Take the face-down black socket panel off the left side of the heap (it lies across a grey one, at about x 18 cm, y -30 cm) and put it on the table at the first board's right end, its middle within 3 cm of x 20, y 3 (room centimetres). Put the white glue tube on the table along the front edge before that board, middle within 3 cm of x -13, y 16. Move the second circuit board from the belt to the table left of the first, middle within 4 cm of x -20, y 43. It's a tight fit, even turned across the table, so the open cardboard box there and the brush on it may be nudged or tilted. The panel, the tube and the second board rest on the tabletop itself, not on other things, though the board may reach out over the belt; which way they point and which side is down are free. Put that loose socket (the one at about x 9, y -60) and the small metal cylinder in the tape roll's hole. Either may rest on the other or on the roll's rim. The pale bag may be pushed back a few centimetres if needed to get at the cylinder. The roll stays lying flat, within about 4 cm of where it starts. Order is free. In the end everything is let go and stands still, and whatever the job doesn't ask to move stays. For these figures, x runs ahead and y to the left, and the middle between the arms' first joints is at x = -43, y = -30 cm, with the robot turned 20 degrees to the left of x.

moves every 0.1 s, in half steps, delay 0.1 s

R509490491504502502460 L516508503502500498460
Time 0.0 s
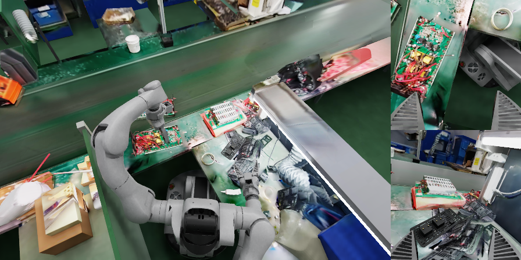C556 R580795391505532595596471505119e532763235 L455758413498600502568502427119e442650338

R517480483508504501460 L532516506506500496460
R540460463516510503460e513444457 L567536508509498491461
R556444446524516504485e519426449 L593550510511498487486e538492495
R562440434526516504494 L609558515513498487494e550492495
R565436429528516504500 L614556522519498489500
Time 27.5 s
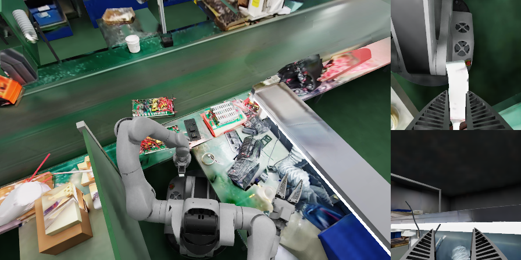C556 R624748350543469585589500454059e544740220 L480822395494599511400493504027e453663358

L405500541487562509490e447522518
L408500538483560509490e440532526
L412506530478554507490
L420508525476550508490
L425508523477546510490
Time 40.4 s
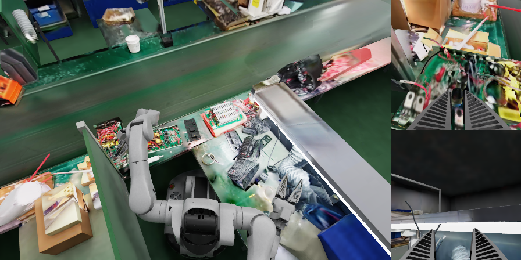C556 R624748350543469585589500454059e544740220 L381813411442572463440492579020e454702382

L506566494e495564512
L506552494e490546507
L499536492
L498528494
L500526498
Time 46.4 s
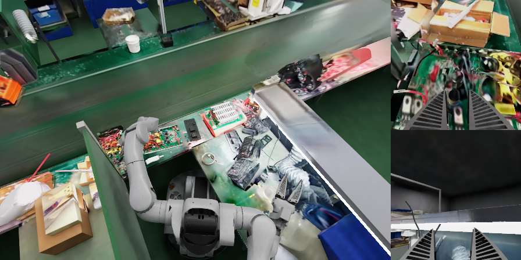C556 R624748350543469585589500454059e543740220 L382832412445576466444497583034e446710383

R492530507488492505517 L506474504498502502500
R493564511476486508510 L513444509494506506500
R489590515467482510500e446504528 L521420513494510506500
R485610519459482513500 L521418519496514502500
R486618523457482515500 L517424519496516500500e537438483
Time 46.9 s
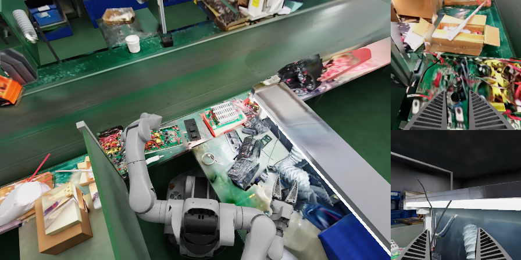C556 R620763354533489594594497467075e535741224 L384820413441573466449498586034e449704383

R486620527457482515500e543502477 L517448515496512498500
R480620533457482513500 L515464515498508498500
R482620535459484513500 L510484505
R482618537459486513500 L508496501
R483616539459490511500 L504502498
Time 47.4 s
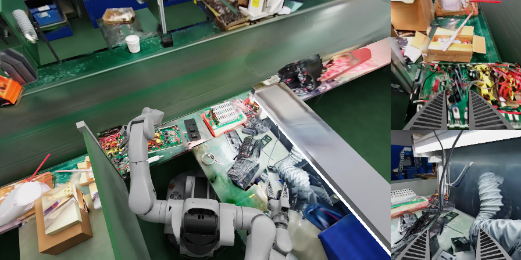C556 R618793360519528594598498480075e546743220 L386810416438573469455500589034e455696380

R481614541460490509500e589588514 L504502496
R485596539466492506500e574604531 L504502496
R492576537474496506500
R492548529484498503500
R495530520490498501500
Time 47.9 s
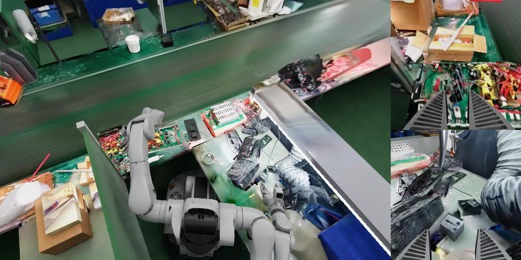C556 R616818368512556582599500486075e566760223 L387810415439573469455500589034e456696380

R499514510
R500504504
hold
Re494508504
Re494508504
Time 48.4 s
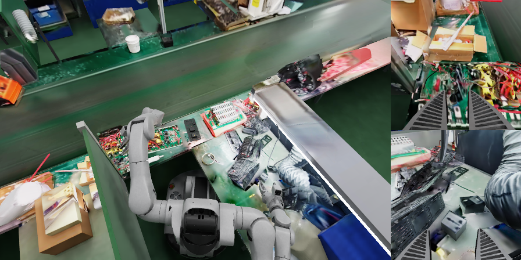C556 R615821370511559580599500486075e571764225 L387810415439573469455500589034e456696380

hold
hold
hold
R501510512
R502520526498500500500
R503534546494500502500
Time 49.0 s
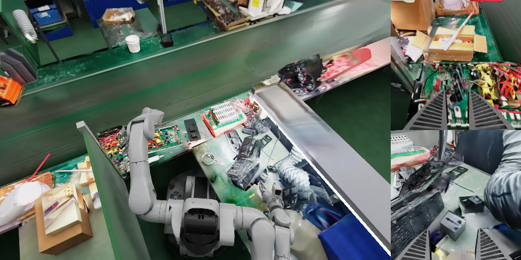C556 R616822371512559580599499486075e572767227 L387810415439573469455500589034e456696380

R502542560494500502500
R500534558
R501526550
R504520536
R504516528
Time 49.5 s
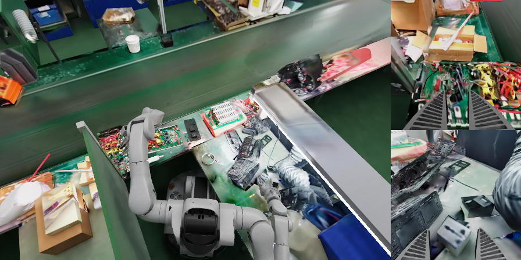C556 R617830382511561578599500486075e580779238 L387810415439573469455500589034e456696380

R501510516
R500506506
hold
hold
hold
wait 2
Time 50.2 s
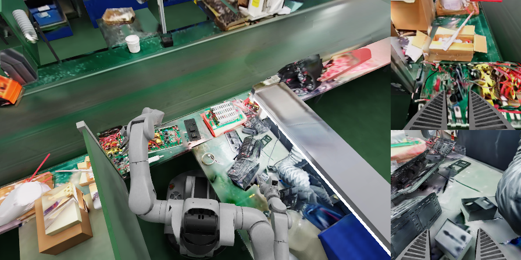C556 R617832385511561578599500486075e581782241 L387810415439573469455500589034e456696380

hold
hold
R500500500500500500460
R500500500500500500460
R500500500500500500460
R500500500500500500460
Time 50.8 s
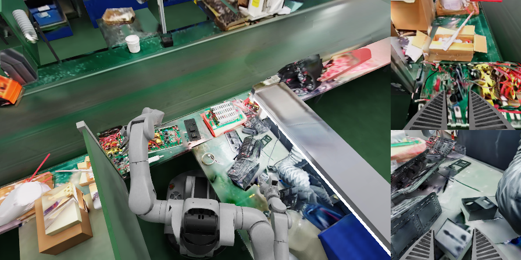C556 R617832385511561578599500486061e581782241 L387810415439573469455500589034e456696380

R500500500500500500460
R500484494
R497470488
R490442467504492500490
R482422447506484500490
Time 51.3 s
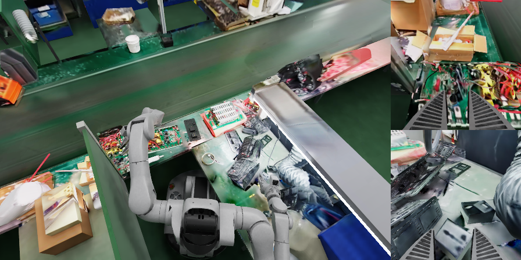C556 R617827384511561579599500487061e581780239 L387810415439573469455500589034e456696380

R459430451506478500490
R435446462506476502490
R407466488504474502490
R390482507502472500490
R373488523502470500490
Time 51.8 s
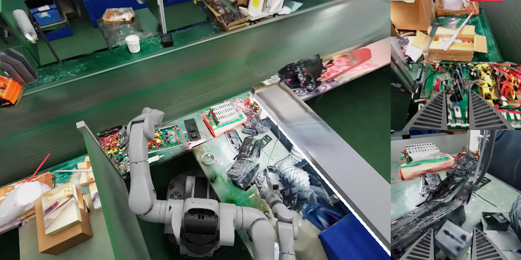C556 R602814377494557582600500507061e580767229 L387810415439573469455500589034e456696380

R374490531502470500490
R376496536500472500490
R379500542500474498490
R381502552500476498490
R386502558500478498490
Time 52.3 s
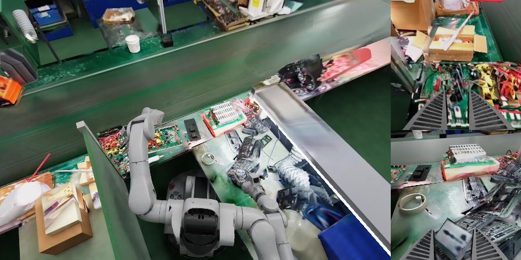C556 R571814385475557578596501530061e590773237 L387810415439573469455500589034e456696380

R390504566500480496490
R397508571500482496490
R405508579500484494490
R407508582500486494490
R421502578500488496490e492546649
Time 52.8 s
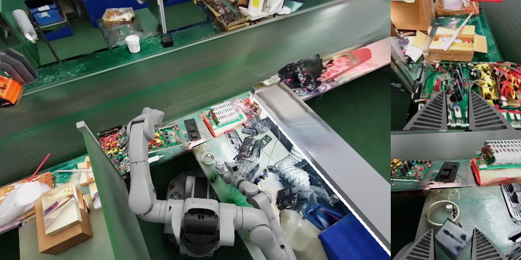C556 R542820399464560571590501545060e596793268 L387810415439573469455500589034e456696380

R434498569500492498490e494526623
R461498549502494498490
R474496532
R487496515
R497494508e503500516
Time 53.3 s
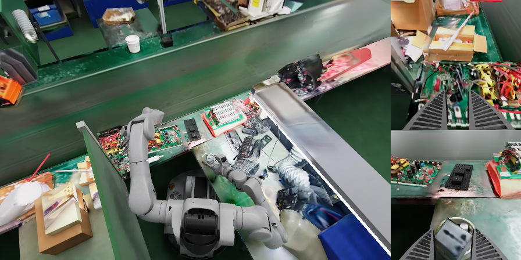C556 R529821410460561568587500550060e594800291 L387810415439573469455500589034e456696380

R500498504e507498510
hold
R496496500
R496496500
R498496500
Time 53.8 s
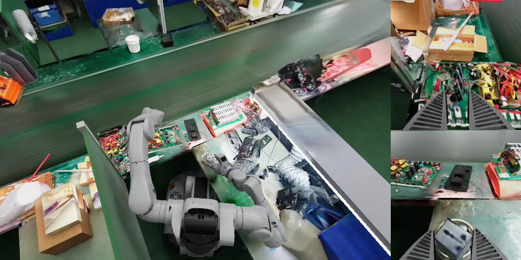C556 R529821411461561569587500550060e595799292 L387810415439573469455500589034e456696380

hold
hold
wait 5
R493508511498500500507
R488518523
R488524523e524490522
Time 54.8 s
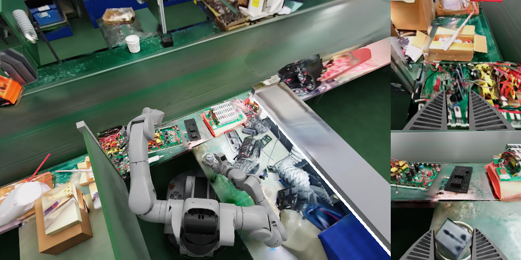C556 R528822412460561568587500550060e595799293 L387810415439573469455500589034e456696380

R494522522e535484518
R501524514
R502526506
R502526500
R502526496e528486494
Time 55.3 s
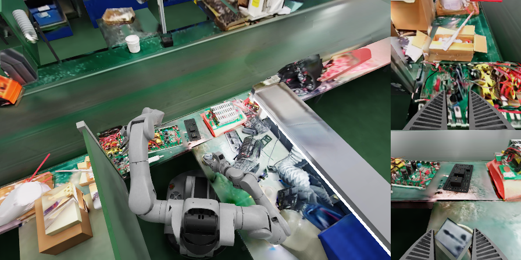C556 R526826416460561569587500550061e600797295 L387810415439573469455500589034e456696380

R500518496500500498514e524488498
R504510498500500498507
R502504500
R502504500
R502504498
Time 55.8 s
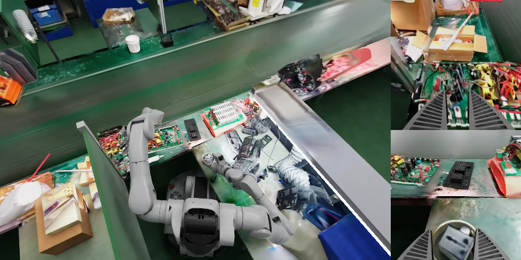C556 R526828416461561569587500550068e603796294 L387810415439573469455500589034e456696380

R502504498
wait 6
R502480498504500502513
R504460496506500504513
R510438473513496507508
R517428451517492511500
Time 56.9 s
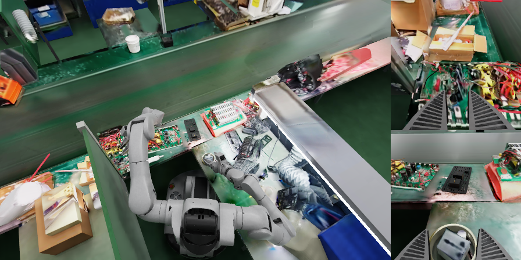C556 R528822416459558571587500550079e605794292 L387810415439573469455500589034e456696380

R514456447511494507500
R505484452502494504500
R502496474
R499502488
R498502496
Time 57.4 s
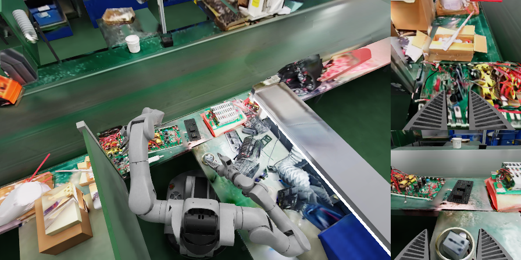C556 R531813408454550573585500553079e613786278 L387810415439573469455500589034e456696380

hold
hold
hold
hold
hold
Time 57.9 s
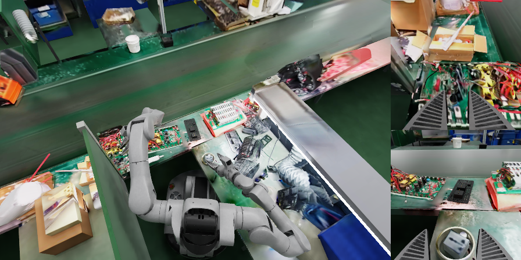C556 R531813408454550573585500553079e613786278 L387810415439573469455500589034e456696380

hold
hold
hold
hold
hold
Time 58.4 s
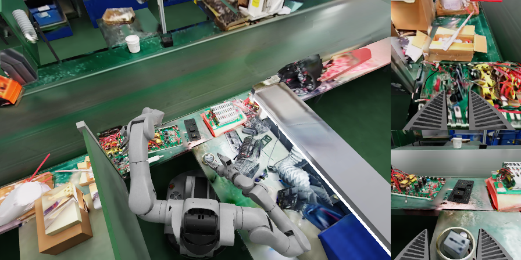C556 R531813408454550573585500553079e613786278 L387810415439573469455500589034e456696380

hold
hold
hold
hold
hold
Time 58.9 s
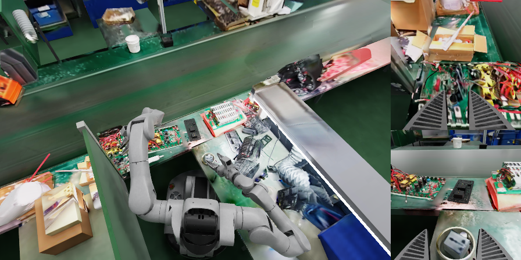C556 R531813408454550573585500553079e613786278 L387810415439573469455500589034e456696380

done
